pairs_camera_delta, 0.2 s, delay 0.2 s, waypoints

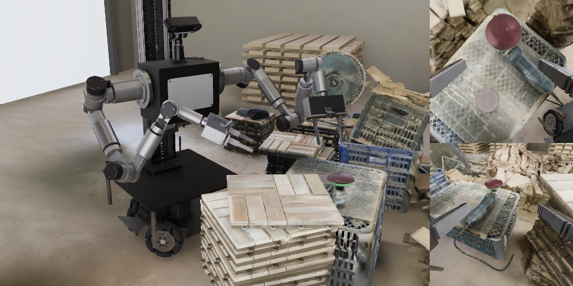R 123 5 1511, 90 43 8, -8 34 -94, 91. L 447 -11 1644, 12 98 -12, -97 9 -24, 92. Base. Camera 1153, 0 -94 -34

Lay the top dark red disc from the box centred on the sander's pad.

R: position x=+0 y=+0 z=+1 rotation rx=+0.4 ry=-0.2 rz=+0.0 grip=+1 | L: position x=+0 y=-1 z=+2 grip=+1
